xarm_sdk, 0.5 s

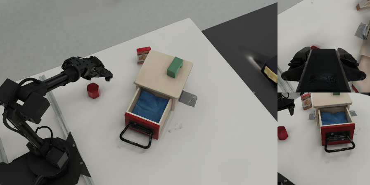R 225 191 104, 22 34 -91, 87 -50 2, 55. Camera 98 -405 977, 21 48 -85, 91 -42 -1
arm.set_servo_cartesian([225.0, 190.7, 103.5, 178.8, -23.8, 60.8])
arm.set_gripper_position(841)

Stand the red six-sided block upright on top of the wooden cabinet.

arm.set_servo_cartesian([202.4, 199.4, 81.9, 179.0, -22.2, 64.8])
arm.set_gripper_position(850)
